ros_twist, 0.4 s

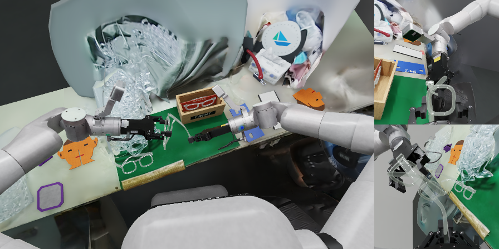R 328 -28 171, -10 96 -25, 48 -17 -86, 7. L 357 52 241, -8 -97 -25, -90 -4 43, 46. Camera 119 20 844, 37 -5 -93, -15 -99 0

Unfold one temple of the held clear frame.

right_twist: {linear: {x: 0.010, y: -0.034, z: 0.019}, angular: {x: -0.26, y: -0.02, z: 0.11}}
right_gripper: {position: 0.002}
left_twist: {linear: {x: 0.002, y: 0.002, z: 0.006}, angular: {x: 0.25, y: 0.01, z: -0.12}}
left_gripper: {position: 0.000}
